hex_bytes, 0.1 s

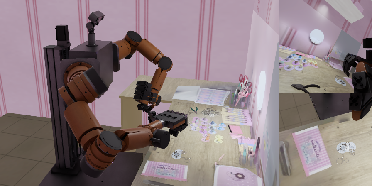R 145 748 1410, -11 98 18, -96 -6 -27, 50, tips -96 -74 149, -104 -125 153, -80 -143 150, -37 -90 44, -19 -109 35. L 86 639 1604, 73 9 -67, -20 -92 -35, 25, tips -97 81 143, -87 103 145, -62 117 141, -37 91 42, -18 109 34. Base. Camera 856, 0 34 94, 100 0 0

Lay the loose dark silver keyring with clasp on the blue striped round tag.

7EF8087FE800800800AB2800800800800800800800800800800800800800800800800800800800800800D7D800800800800800800800800800800800800800800800800800800
